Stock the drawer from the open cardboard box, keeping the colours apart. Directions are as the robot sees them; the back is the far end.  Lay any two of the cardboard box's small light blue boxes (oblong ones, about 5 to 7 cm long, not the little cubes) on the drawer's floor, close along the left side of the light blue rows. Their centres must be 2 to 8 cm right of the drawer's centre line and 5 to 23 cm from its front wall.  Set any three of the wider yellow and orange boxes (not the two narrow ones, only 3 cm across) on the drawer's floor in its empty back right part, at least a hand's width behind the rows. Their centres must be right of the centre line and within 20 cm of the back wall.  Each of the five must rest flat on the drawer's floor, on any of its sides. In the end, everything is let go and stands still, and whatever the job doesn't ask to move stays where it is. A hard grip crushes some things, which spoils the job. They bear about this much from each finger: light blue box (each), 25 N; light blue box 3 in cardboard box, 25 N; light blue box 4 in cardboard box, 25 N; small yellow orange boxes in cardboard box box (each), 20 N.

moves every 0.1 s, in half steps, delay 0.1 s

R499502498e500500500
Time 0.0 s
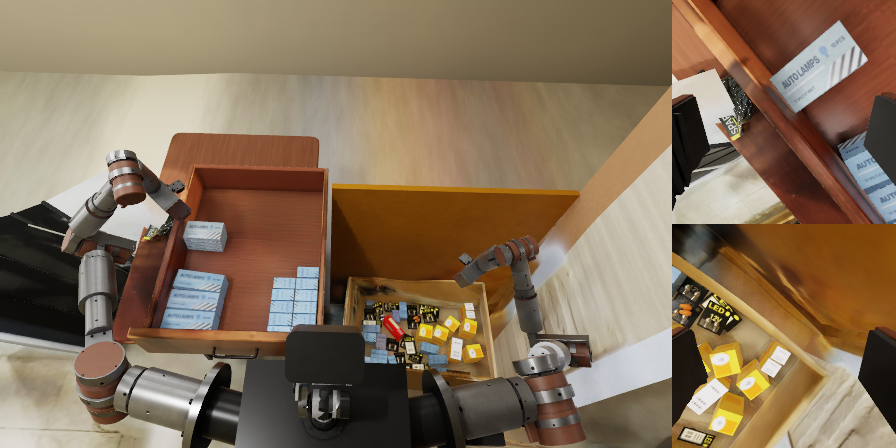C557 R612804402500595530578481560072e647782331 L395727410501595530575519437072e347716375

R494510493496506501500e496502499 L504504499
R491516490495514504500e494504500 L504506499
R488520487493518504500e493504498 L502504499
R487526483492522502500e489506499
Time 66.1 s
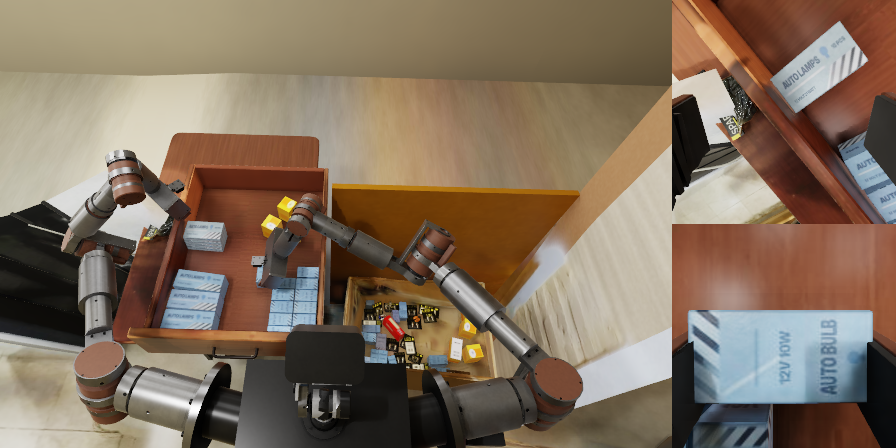C557 R451772380460592501501499600058e553724363 L395727410501595530575519437072e347716375

R500510500
R500514500
R500510500
R499508498
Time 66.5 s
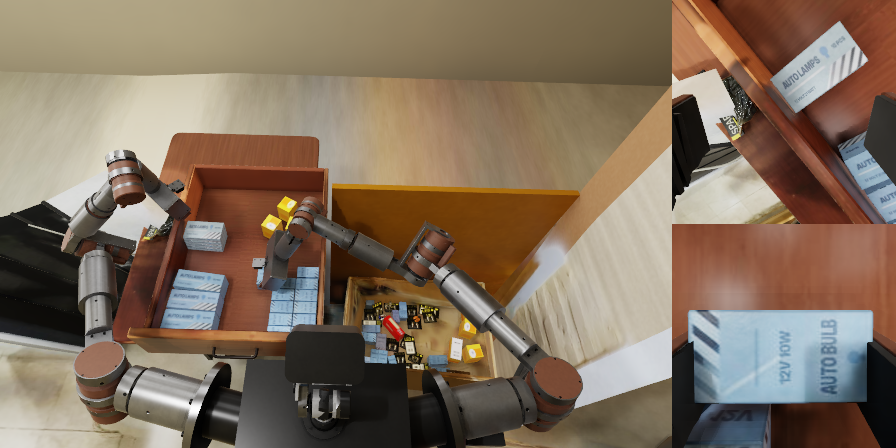C557 R451774380460592501501499600058e554725363 L395727410501595530575519437072e347716375

R500504500500500500514
R502502499500500500514e506492505
Re504490505
hold
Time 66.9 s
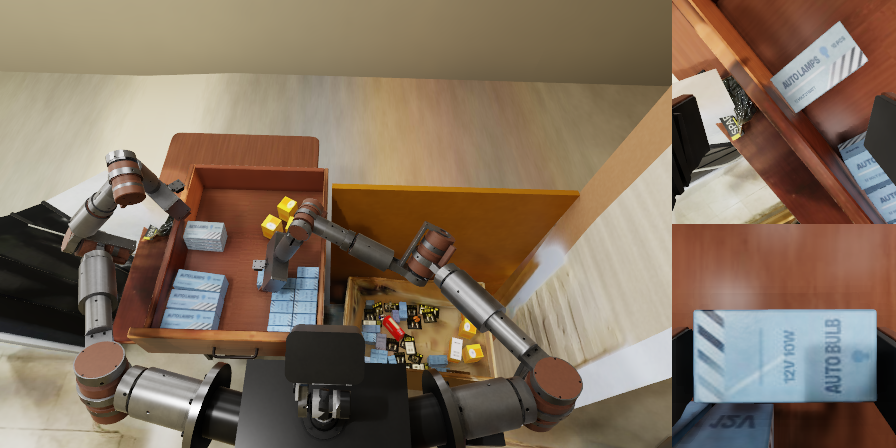C557 R451775380460592501500499600072e554725364 L395727410501595530575519437072e347716375

hold
hold
R502488501
R504476501
R504474501
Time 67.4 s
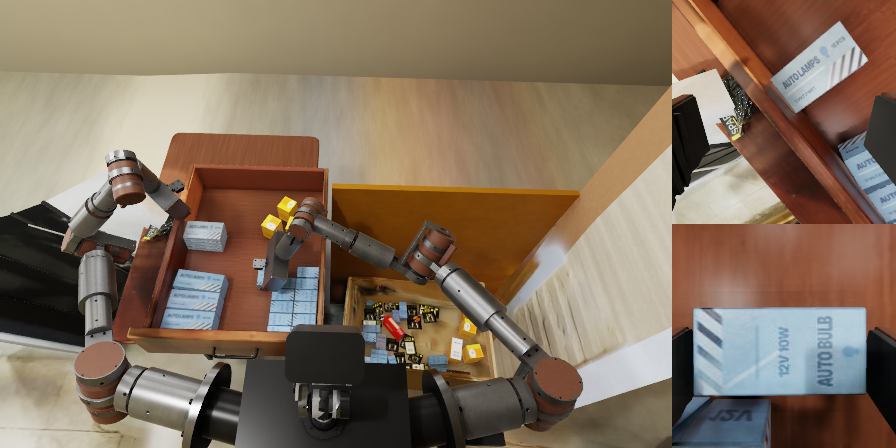C557 R452773380460592501500499600072e555724364 L395727410501595530575519437072e347716375

R504472501
R504474501
R504474501
R502486501
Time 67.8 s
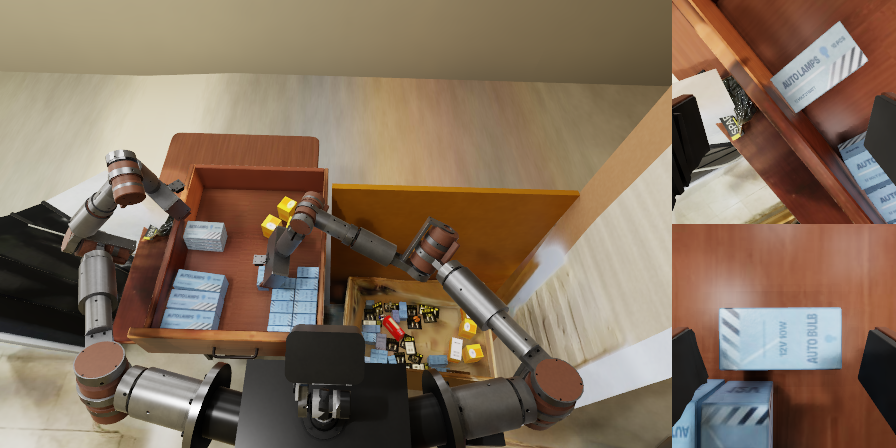C557 R453767380460592501500499600072e555721365 L395727410501595530575519437072e347716375

R501496502
hold
hold
R505496496498498501500e506504505
R521482492493488506500e522512512
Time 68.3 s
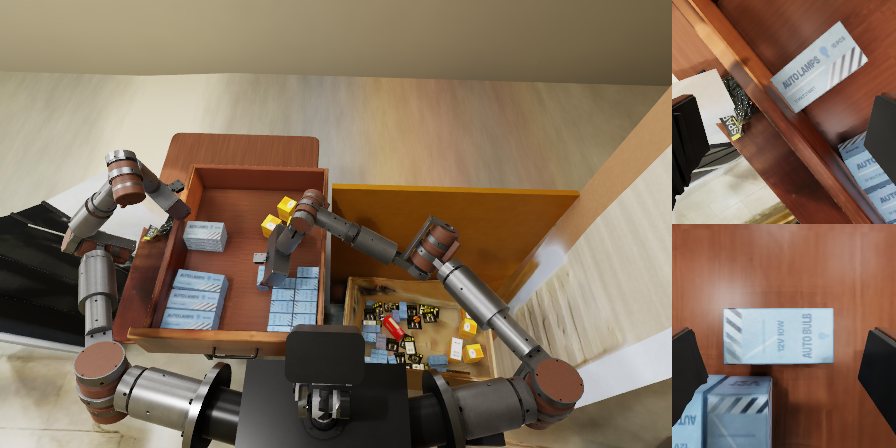C557 R453766380460591501500499600072e557721366 L395727410501595530575519437072e347716375

R540462488489476512500e542522523
R562444490488466516500e558530529
R584430494490460522500e574536532
R607422502494456529500e589540532
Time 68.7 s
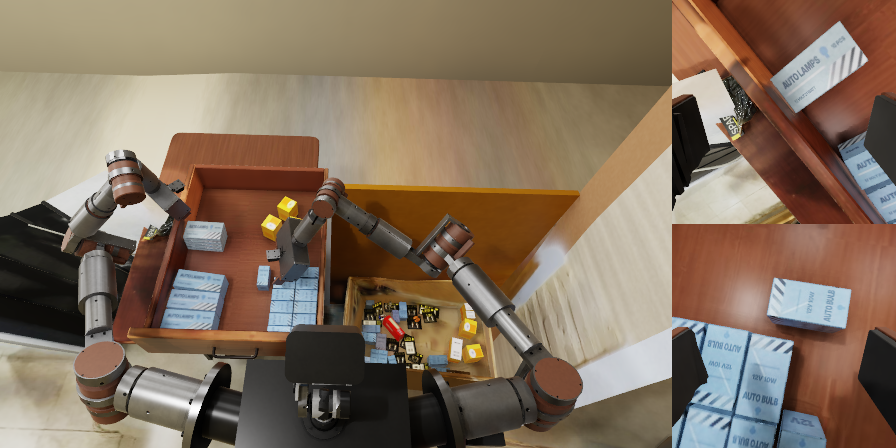C557 R466754377451585482474506596072e568726371 L395727410501595530575519437072e347716375

R623422508499454532500e596542528
R630428510507458531500e594538520
R629440508513462530500e590536515
R618456503516466525500e578528508
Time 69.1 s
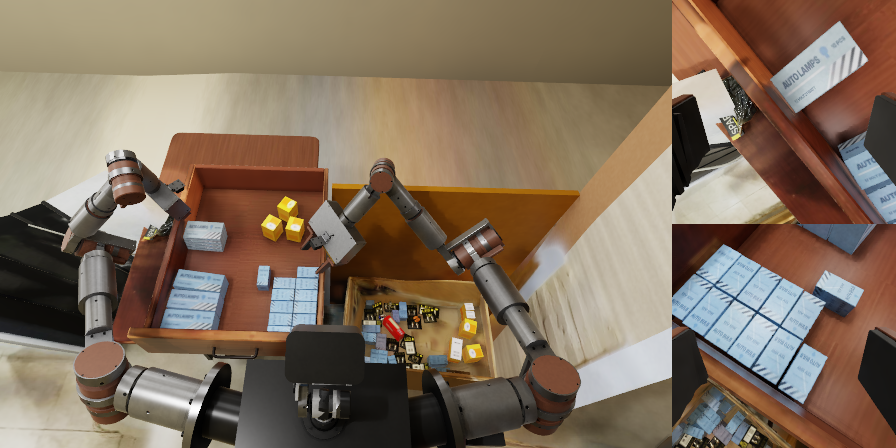C557 R494738377442574466442491581072e586734376 L395727410501595530575519437072e347716375

R593470504514476519500e562520505
R557484502509488510500e536512502
R521496502e513504500
hold
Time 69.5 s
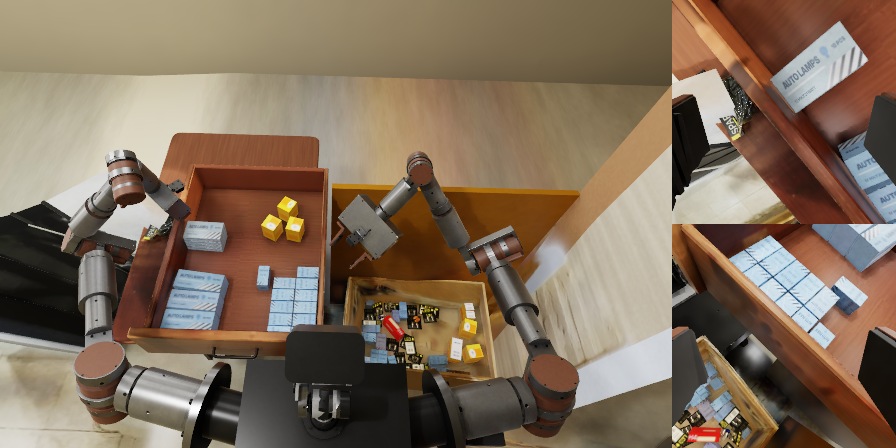C557 R507734377440572465434480573072e596737377 L395727410501595530575519437072e347716375

hold
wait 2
R501508504e502502499
R505526511502498499500e512510497
R513552517505496496500e522518496
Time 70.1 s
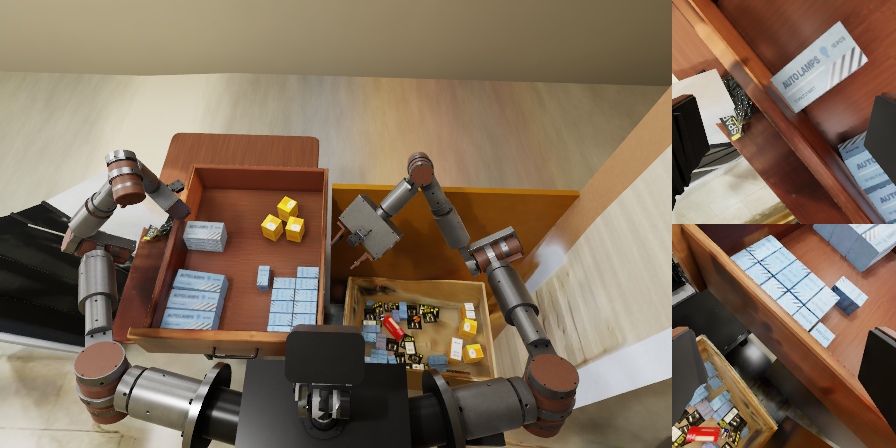C557 R507736378440572465433480572072e598739376 L395727410501595530575519437072e347716375

R524580524509494495500e533528492
R533604528510492493500e544536487
R544624529512492490500e552540485
R555642525511488488500e560544478
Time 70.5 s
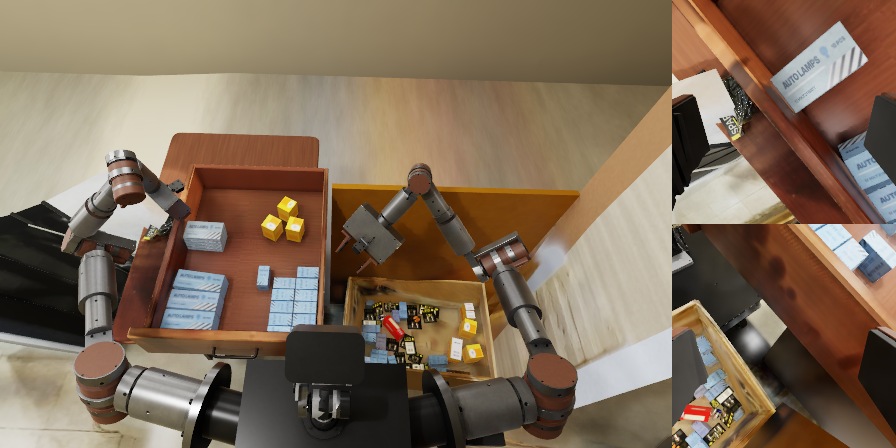C557 R514758384446578468428477565072e606746374 L395727410501595530575519437072e347716375

R570656519513484486500e565546474
R584668511513482486500e570546469
R599676498510478485500e575544463
R613676486509474483500e575540459
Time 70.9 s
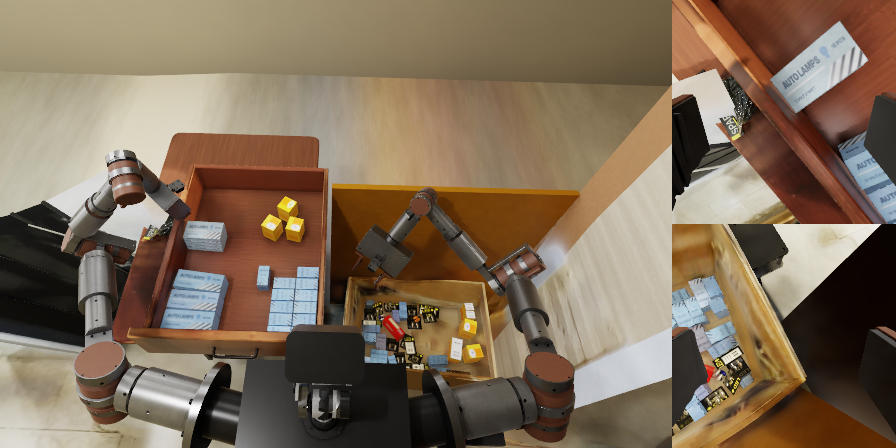C557 R532793387459586469416479550072e621755368 L395727410501595530575519437072e347716375

R624672474508472483500e575536457
R632664461505470482500e574530455
R637652449503468480500e568524455
R637636441499468484500e566518456
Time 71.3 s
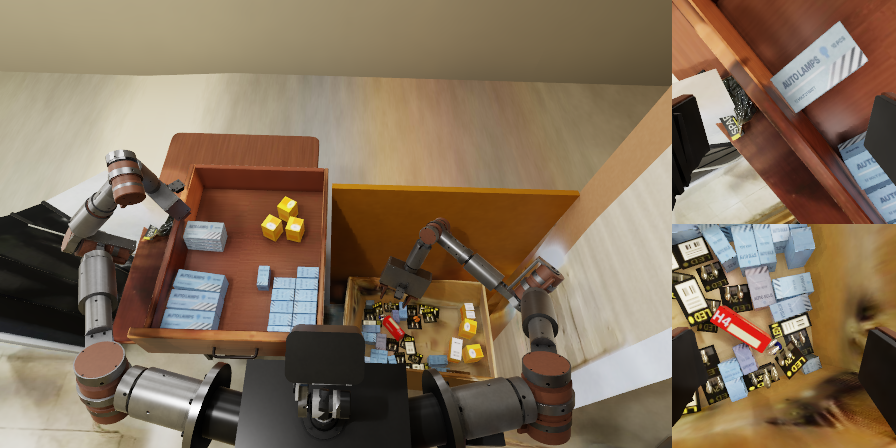C557 R559829380479592466405488527072e636761358 L395727410501595530575519437072e347716375

R631618436498468486500e560514457
R623598437497470488500e553508459
R608578441495474489500e544504466
R589560449495480491500e536502473
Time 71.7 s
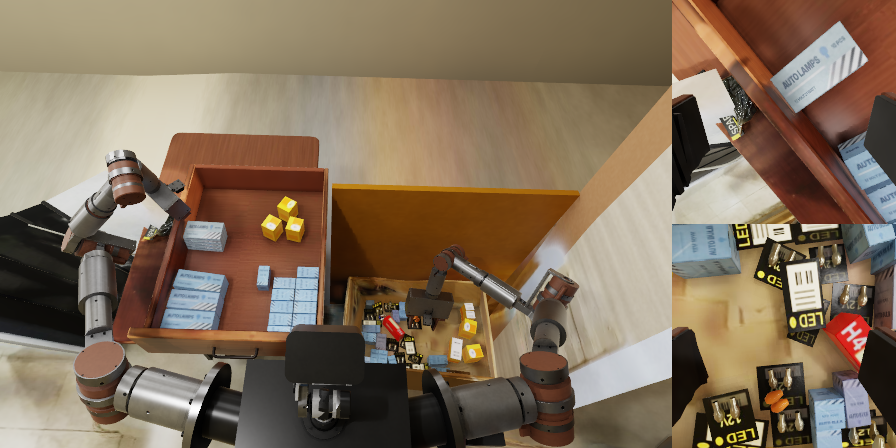C557 R586851367496592461400497504072e647764350 L395727410501595530575519437072e347716375

R566542462496484495500e527500479
R539524478499492496500e515500487
R514508490e505502494
hold
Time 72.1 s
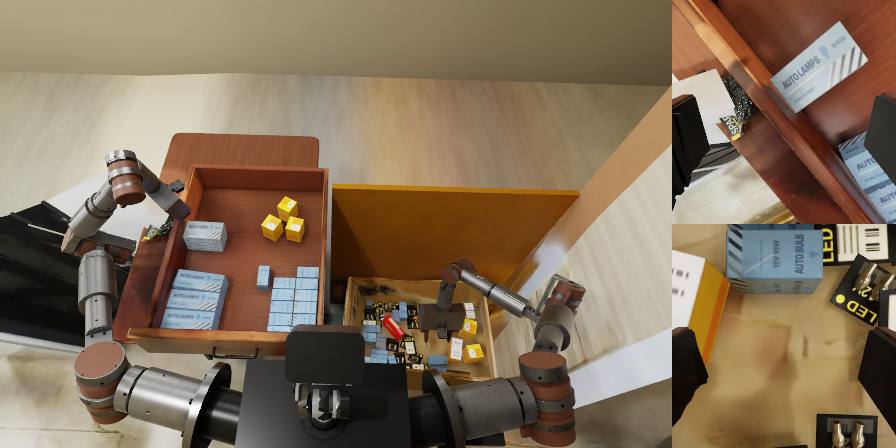C557 R595857361501592460400500497072e652764347 L395727410501595530575519437072e347716375

hold
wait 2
R499522498e491510498
R500562492e480526489
R500568485e478530488
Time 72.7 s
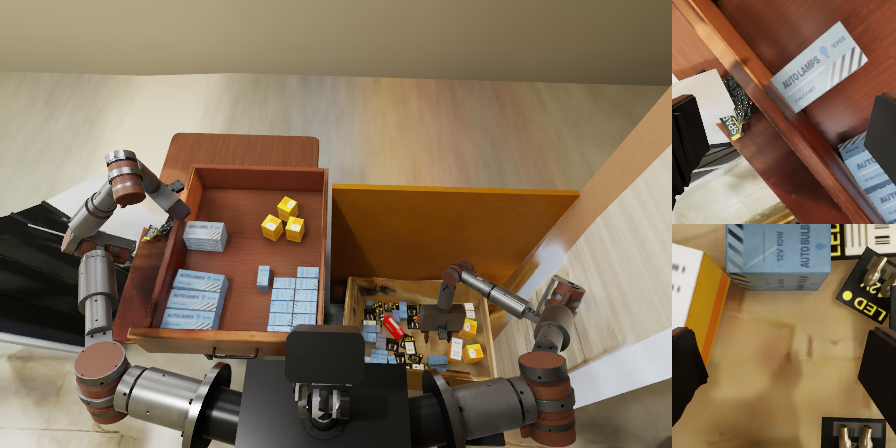C557 R595863361501592461400500497072e651765346 L395727410501595530575519437072e347716375

R500534487e490516493
R501506496
hold
hold
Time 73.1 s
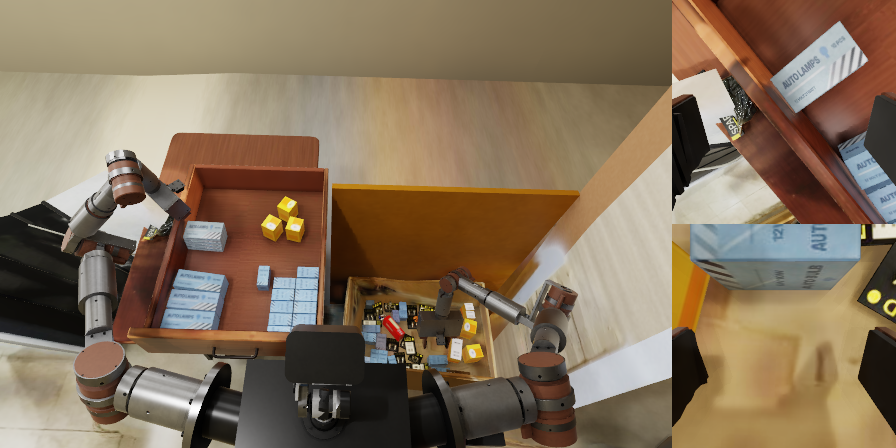C557 R596868359501592460400500497072e649768344 L395727410501595530575519437072e347716375

hold
R500500494e501500498
R501500481e508500493
R500500479e508500491
R503500489e505502494
hold
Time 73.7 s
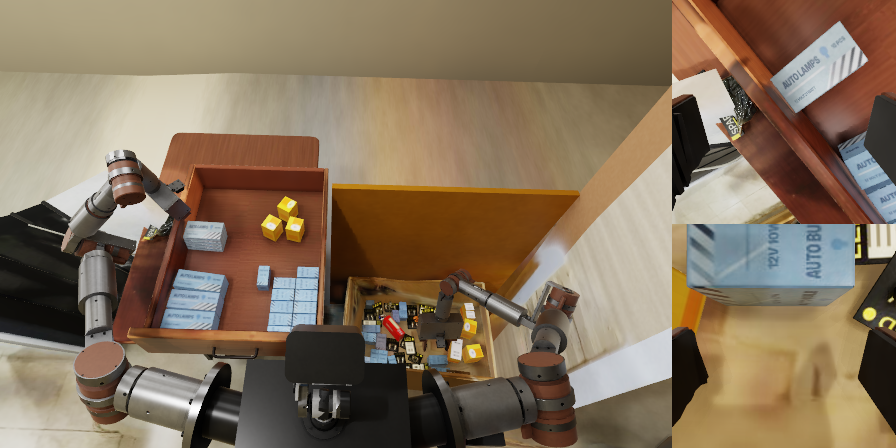C557 R595867357501592460400500497072e650768344 L395727410501595530575519437072e347716375

hold
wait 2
R503500497
R507500494498502501500
R504500486
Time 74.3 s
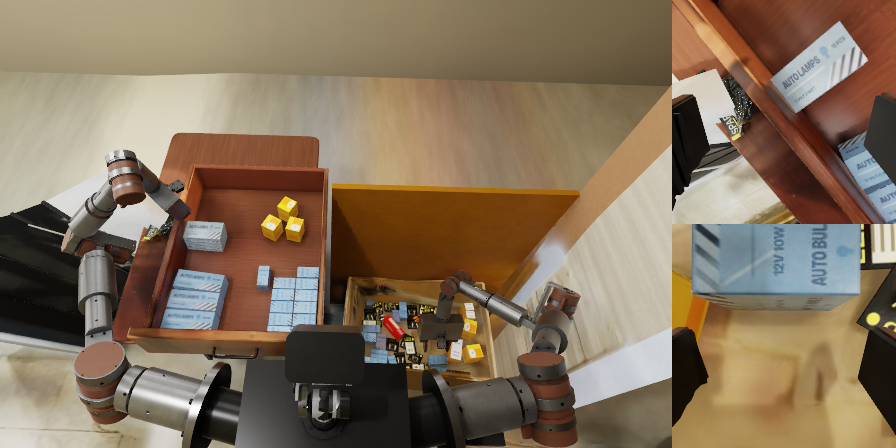C557 R596867356501591460400500497072e651768343 L395727410501595530575519437072e347716375

R501500477
R502500472
R502500470
R502500472
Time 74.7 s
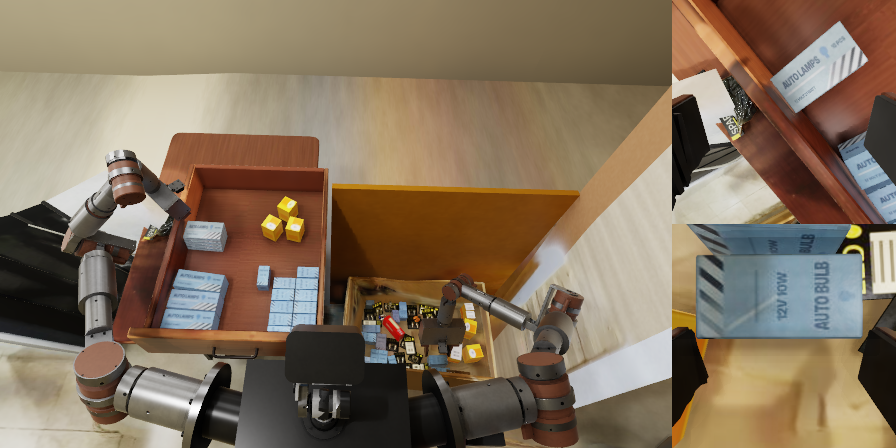C557 R596867350500591459400500498072e653768341 L395727410501595530575519437072e347716375

R502500472
R501500481
R500500487
R501500489
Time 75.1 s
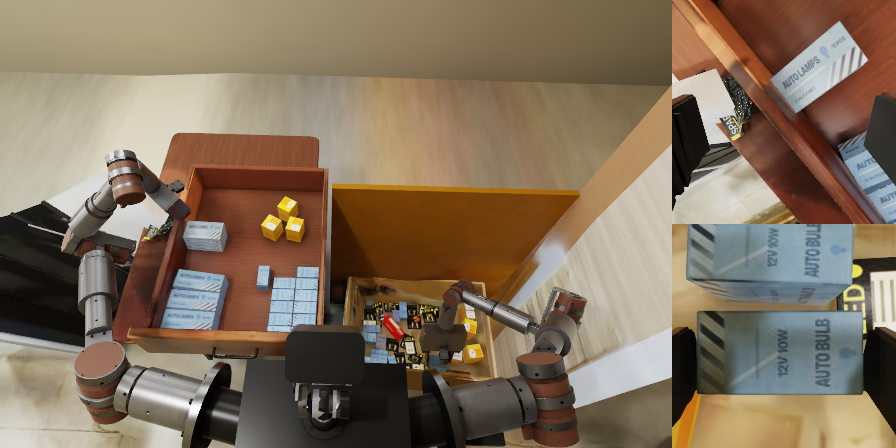C557 R596867346500591459400500498072e655768339 L395727410501595530575519437072e347716375

R500500494500500500495
R499500498500500500495
R500502500499500498495
R500500500499500498495
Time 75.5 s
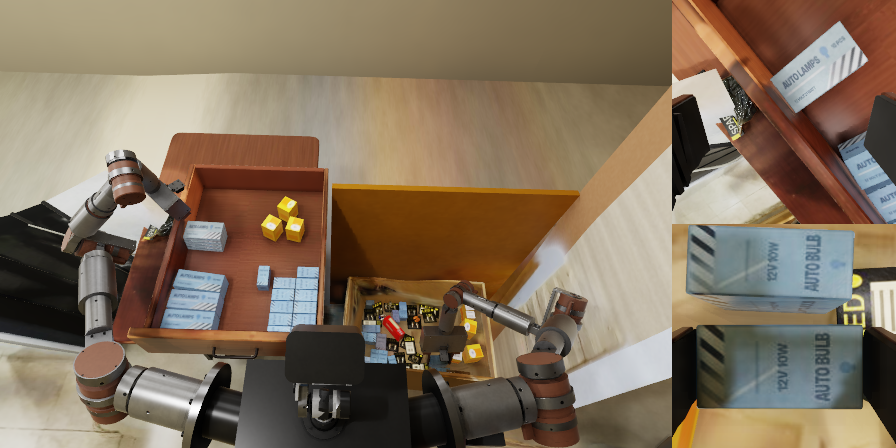C557 R596867345501591459400500498066e656768339 L395727410501595530575519437072e347716375

R500500500500500500495
R500500500500500500495
R500500500500500500495
R500500500501500502495
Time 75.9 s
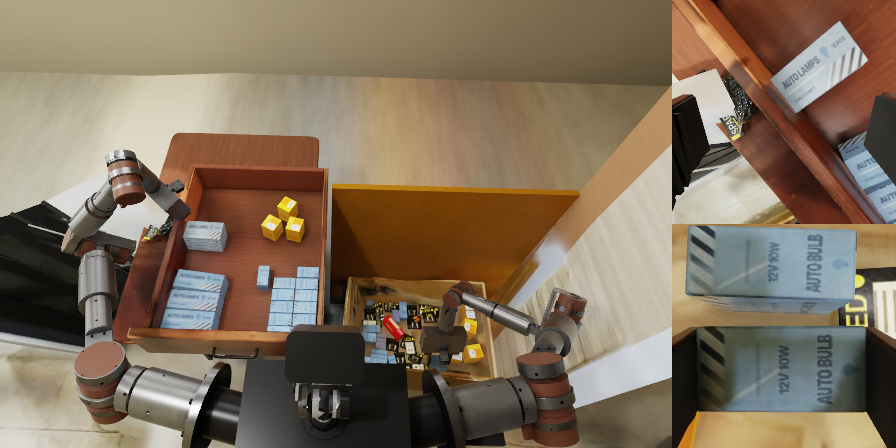C557 R596867345501591459400500498060e655768339 L395727410501595530575519437072e347716375

R500500500500500500495
R500500500500500500495
R501500502500500500495
R500500500500500500495
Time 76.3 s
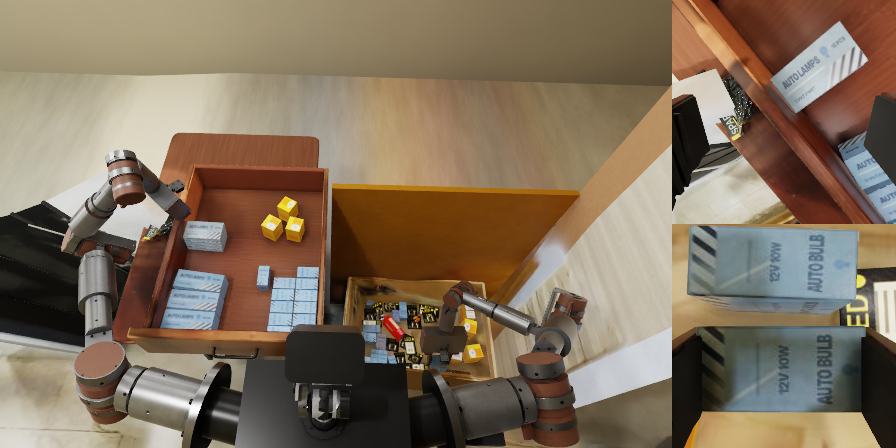C557 R597867345501591459400500498058e656768339 L395727410501595530575519437072e347716375

R500500500500500500509
R500494500
R500488500
R500480500
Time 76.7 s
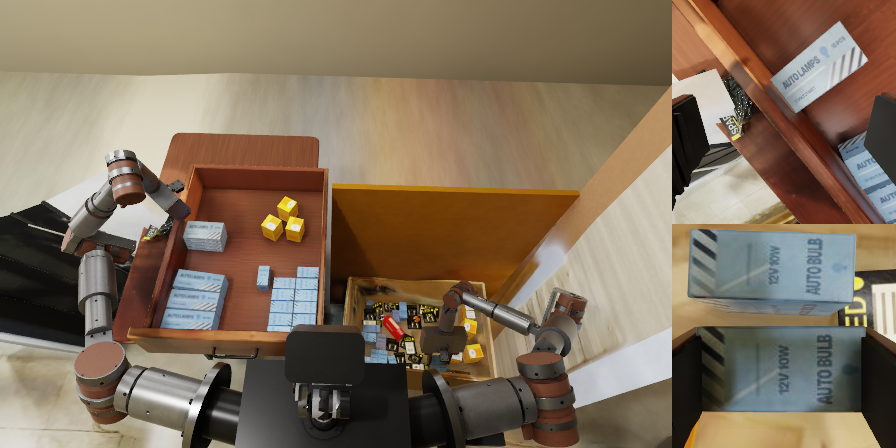C557 R596866345501591459400500498058e656768339 L395727410501595530575519437072e347716375

R501474502
R501472502
R501484502
R501486502
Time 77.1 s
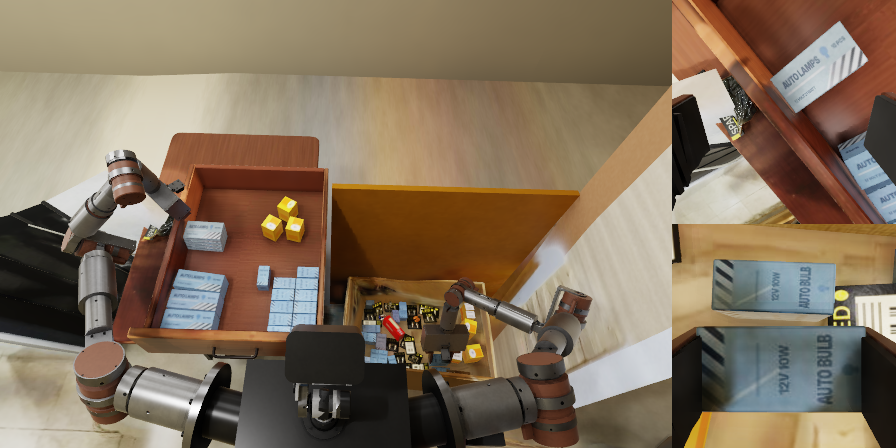C557 R596861345501591459400500498058e658765340 L395727410501595530575519437072e347716375

R500476500
R501472502
R501474502
R501486502
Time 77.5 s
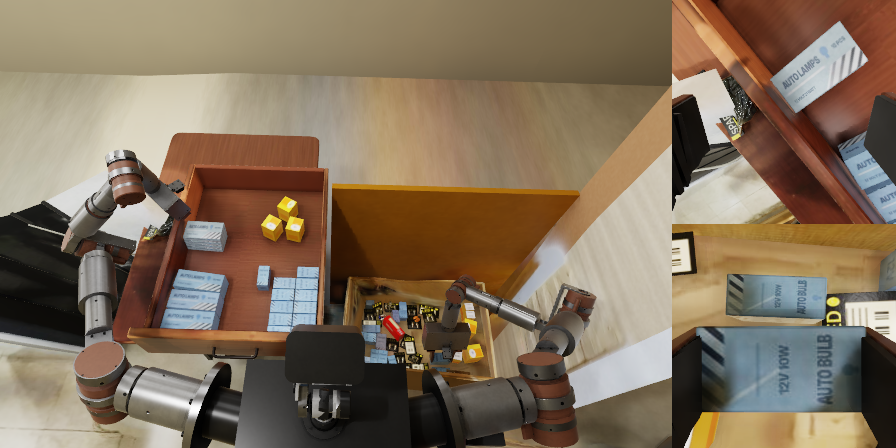C557 R596856345501591459400500498058e659764340 L395727410501595530575519437072e347716375

hold
hold
hold
R482490509503500503500e495500506
R437462540509504510500e481498520
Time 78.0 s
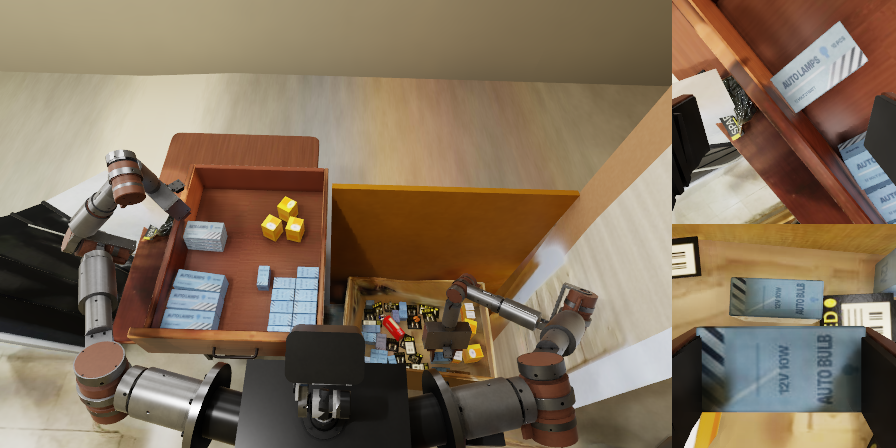C557 R595855346500592460400500498058e658763342 L395727410501595530575519437072e347716375

R378418574516510518500e462494542
R328370596523512529500e443488561
R298322601525512536500e428478575
R288274586527512542500e415462586
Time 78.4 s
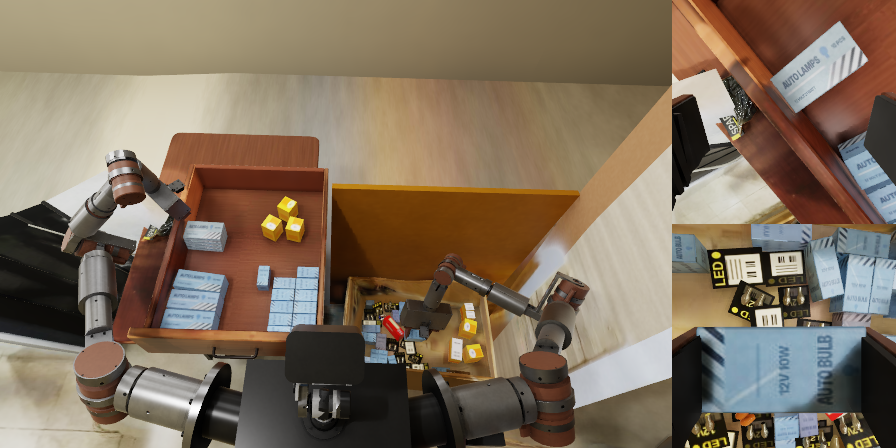C557 R567834361482594472402483505058e649761351 L395727410501595530575519437072e347716375

R292236557528508546500e405444588
R313214517526502546500e396428587
R342212474526498546500e394412579
R376226434525492543500e395398568
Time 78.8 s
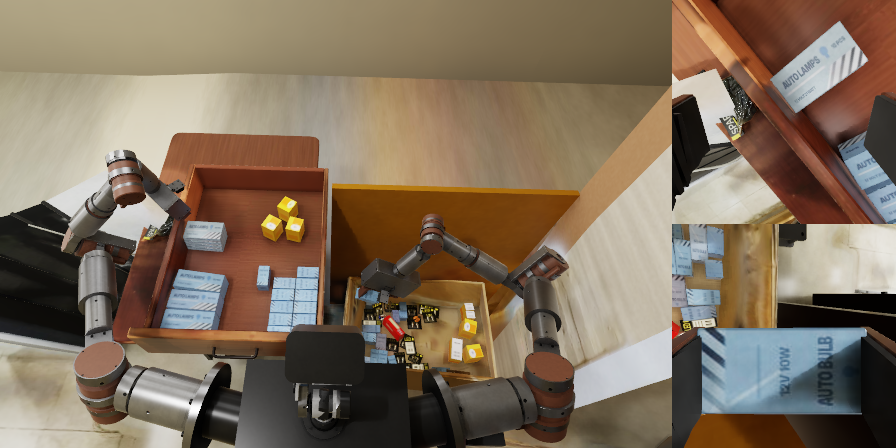C557 R524776369450586491413450505058e629748369 L395727410501595530575519437072e347716375

R410256401523488537500e397390555
R441294386522488531500e406388540
R467340387518488526500e420398526
R483384399514486521500e435414513
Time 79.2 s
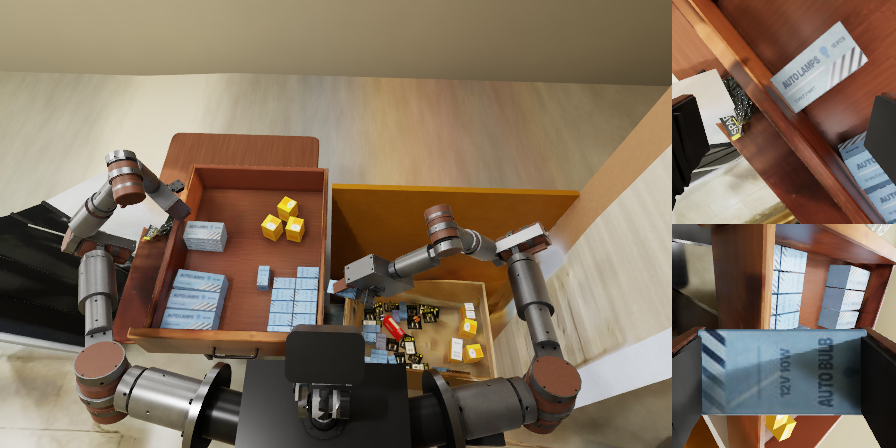C557 R507728348430571499429430491058e608726380 L395727410501595530575519437072e347716375

R494424424512490513500e452434506
R499458454508494506500e470458503
R499486484e490484501
hold
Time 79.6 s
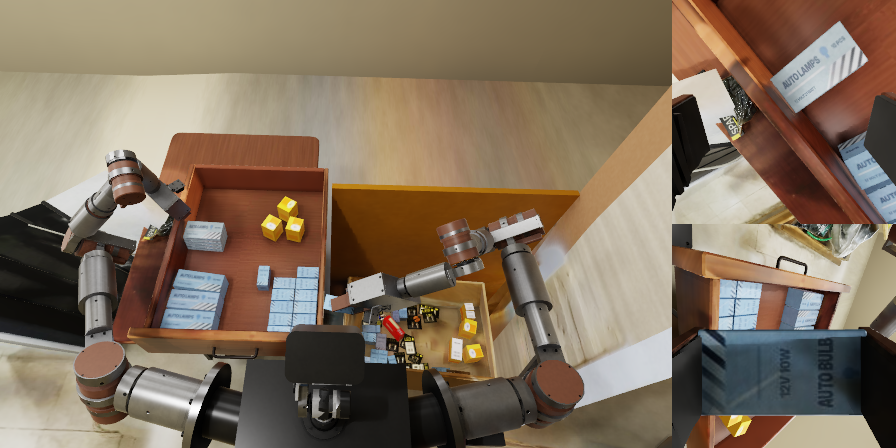C557 R506714334424565499436425481058e599714381 L395727410501595530575519437072e347716375

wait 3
R494500502496502499500e496502499
R479498506485510500500e487504498
R460498514474518497500e472508498
R444502521463524494500e458512493
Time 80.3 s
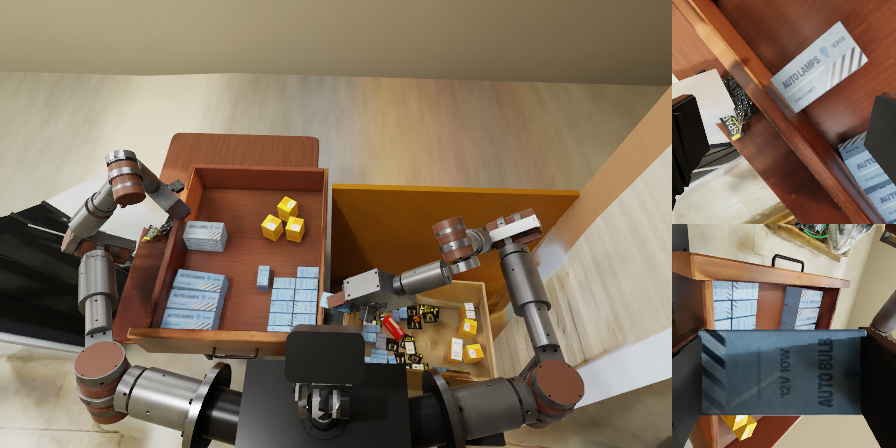C557 R501713336425566498435425494058e595715381 L395727410501595530575519437072e347716375

R428512525454532493500e450514492
R415524531449540488500e442516488
R406538534447544484500e433516484
R402558535447548482500e429520479
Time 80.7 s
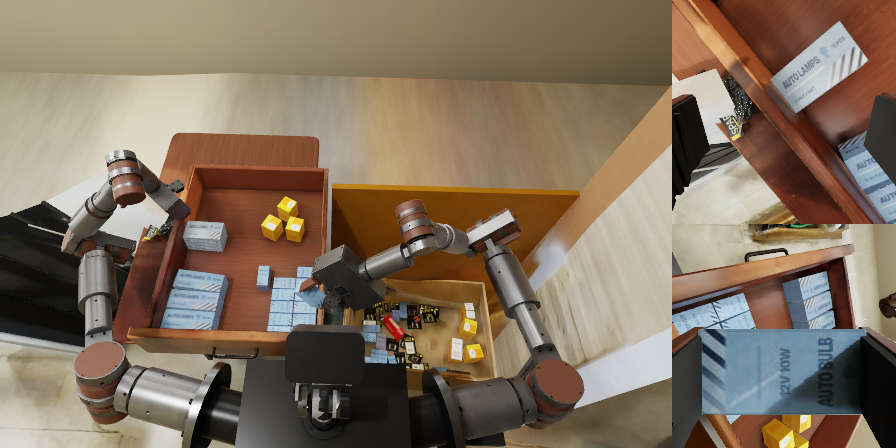C557 R483718343429570494435437543058e584718378 L395727410501595530575519437072e347716375

R402574537448552478500e430520475
R408590533451554475500e427518471
R416600527457556473500e430518468
R428608523463556473500e434516465
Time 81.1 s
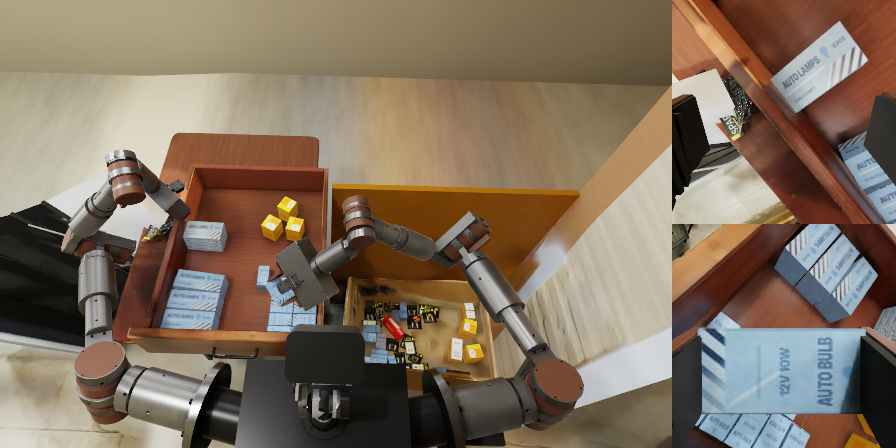C557 R463737352440580495456472585058e569722373 L395727410501595530575519437072e347716375

R441610519471552473500e440514466
R455602517478546475500e447510468
R467590514484542480500e456508469
R478576511487534483500e464508475
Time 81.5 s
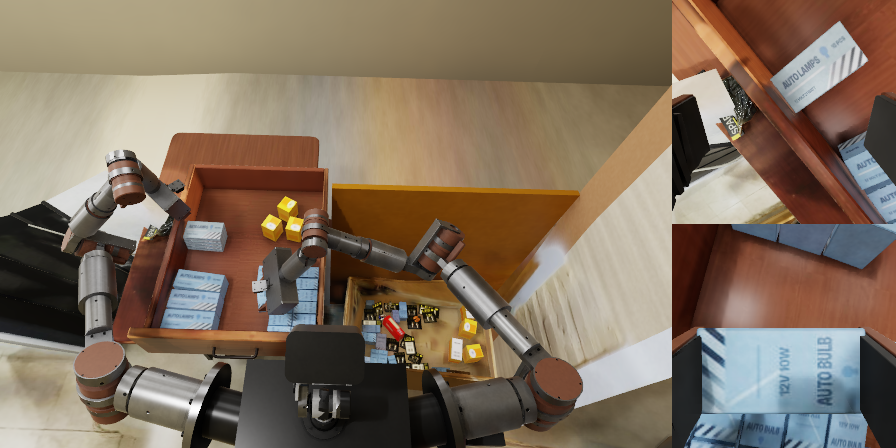C557 R453759357454589500489495599058e558724366 L395727410501595530575519437072e347716375

R487556506492526486500e473506481
R492530502496514493500e484502488
R496510501e495502497
hold
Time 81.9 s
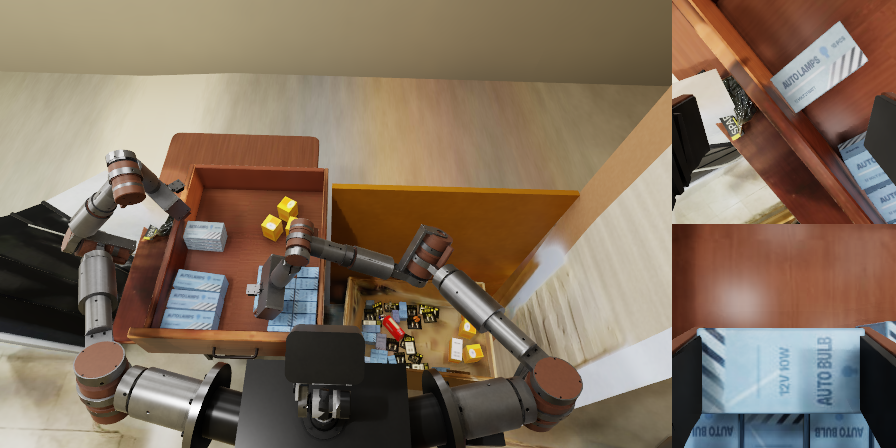C557 R451767358459591501501499600058e553726363 L395727410501595530575519437072e347716375

hold
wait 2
R500512500
R500520500501500498500
R502522499
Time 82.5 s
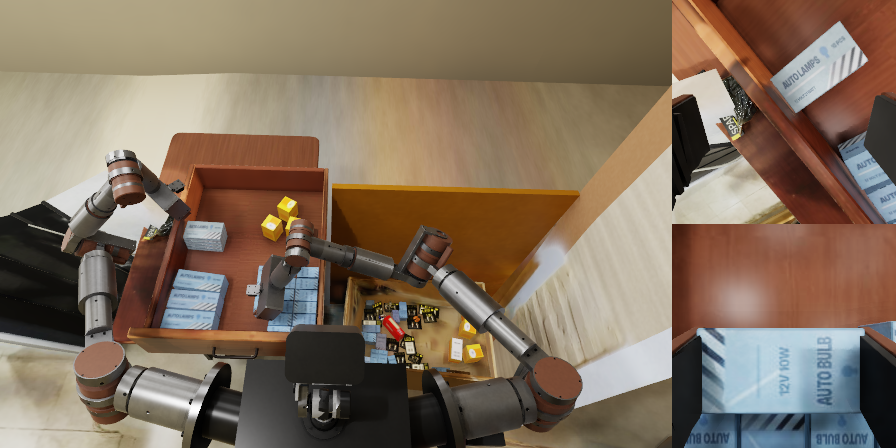C557 R451769358460592501501499600058e553726363 L395727410501595530575519437072e347716375

R499516498
R499514498
R500512500e506492505
R500510500e506488507
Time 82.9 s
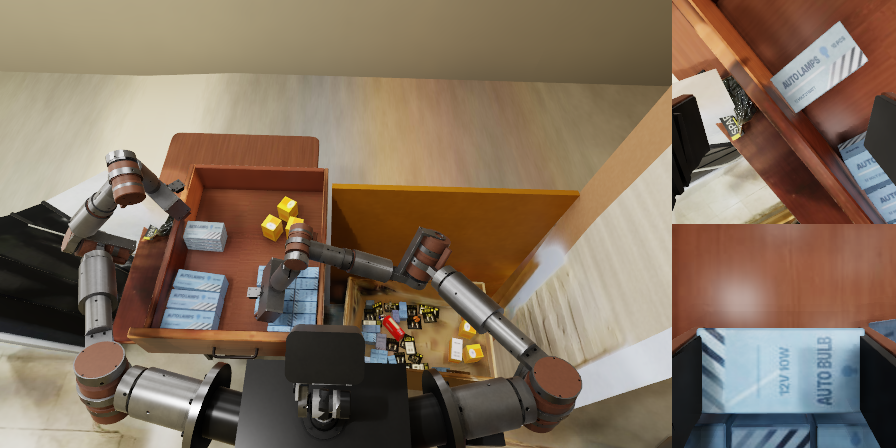C557 R450772357460592501500499600058e553727363 L395727410501595530575519437072e347716375

R501508502
R501504502500500500514
R500502500500500500514
hold
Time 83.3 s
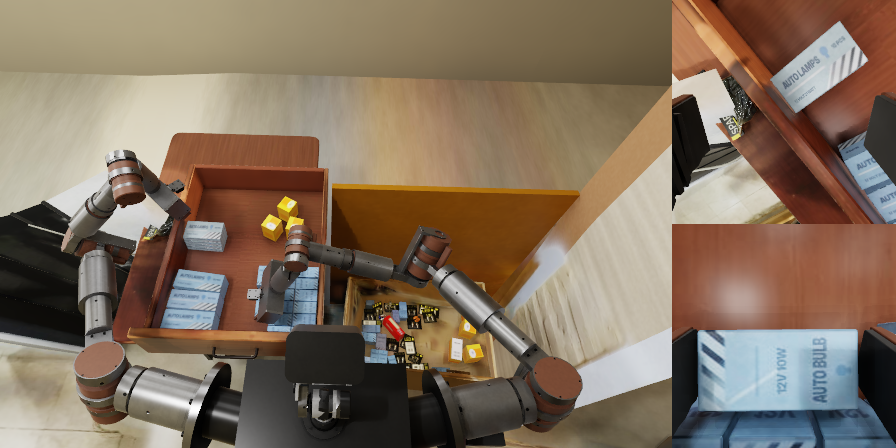C557 R450773357460592501501499600072e554726363 L395727410501595530575519437072e347716375

hold
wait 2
R504488501
R506476500
R504476501
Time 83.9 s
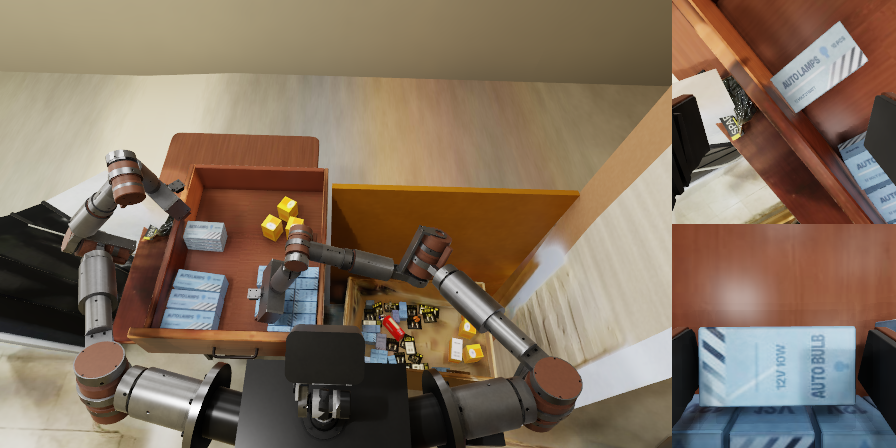C557 R451771357460592501501499600072e554726364 L395727410501595530575519437072e347716375

R502476501
R504476501
R502486501e504478505
Re504484505
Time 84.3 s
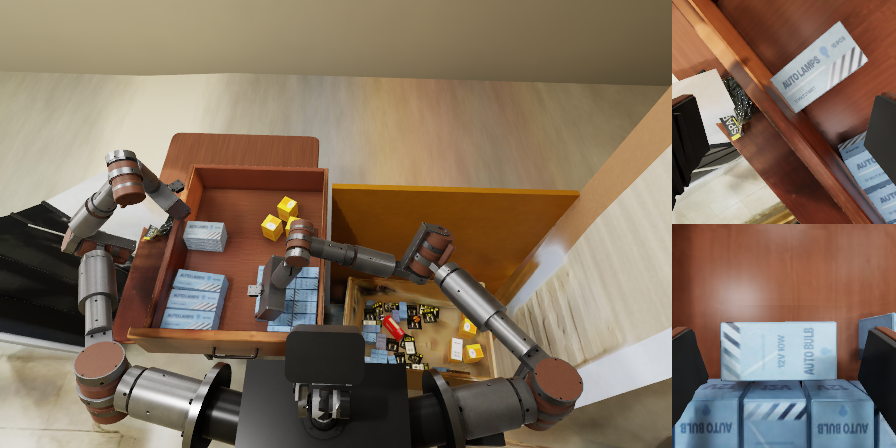C557 R452767357460592501500499600072e554723364 L395727410501595530575519437072e347716375

hold
hold
hold
R513476521500506500500e511486509
R549410573499518504500e546454535
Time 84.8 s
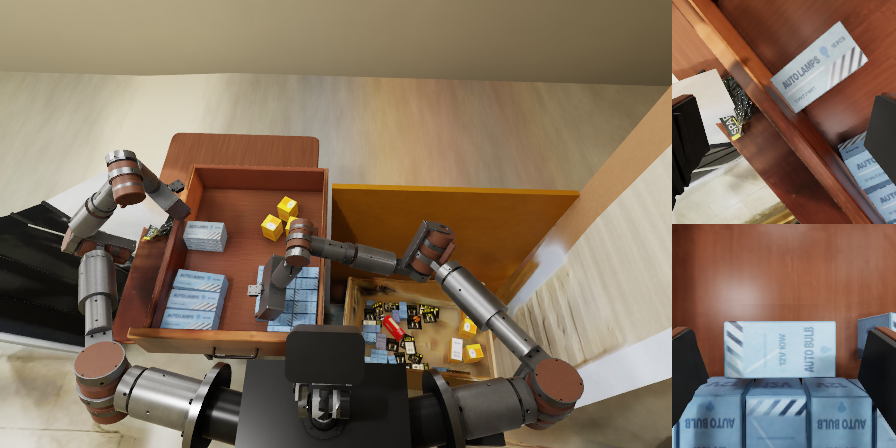C557 R453765359460592502503499600072e558718367 L395727410501595530575519437072e347716375

R588336622501530510500e583418555
R614290631504534513500e603396553
R614296604505528515500e599400540
R580358560506518513500e571432521
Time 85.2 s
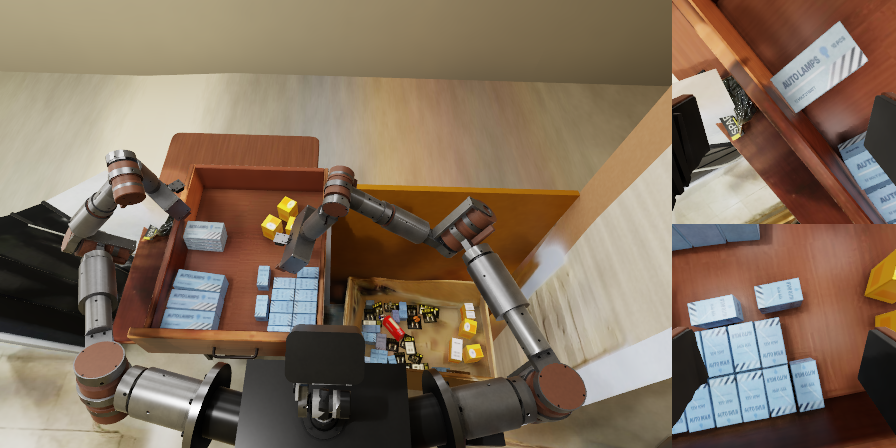C557 R475725383454588512525500597072e572704375 L395727410501595530575519437072e347716375

R532444524504506505500e529474508
R506490505
hold
hold
